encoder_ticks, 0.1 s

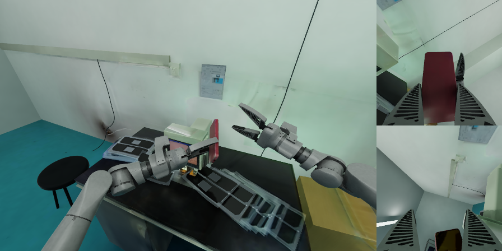R joints -76 -51 2 -96 122 -37 25, 456 -186 459, 68 70 21, 31 -3 -95, 118. L joints 73 18 3 -108 -75 53 -26, 362 -65 383, 41 -91 8, -50 -15 85, 84. Base. Camera -111 27 751, 86 -1 -51, 0 -100 1
1180,1469,2065,956,3439,1625,2331,118,2877,2254,2077,817,1200,2655,1756,84,0,0,2048

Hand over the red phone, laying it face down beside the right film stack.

1162,1486,2089,940,3444,1669,2299,120,2834,2313,2125,857,1278,2638,1653,43,0,0,2048
